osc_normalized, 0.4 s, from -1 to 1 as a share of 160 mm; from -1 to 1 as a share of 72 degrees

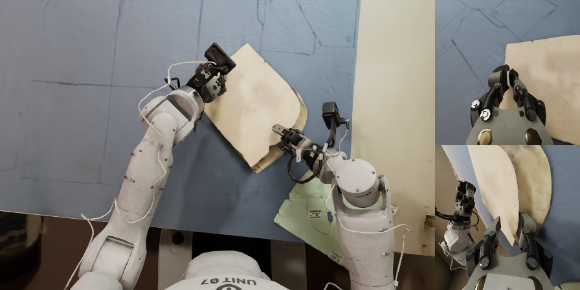R 366 -124 30, 52 58 -63, -43 -46 -78, 34. L 529 19 43, 65 -49 -58, -69 -71 -17, 0. Camera 300 -2 865, 4 4 -100, 0 -100 -4

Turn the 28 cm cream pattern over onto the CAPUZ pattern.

[0.001, 0.005, 0.007, -0.001, 0.001, 0.002, 0.42, 0.003, 0.001, -0.024, 0.000, 0.000, 0.000, 1.00]
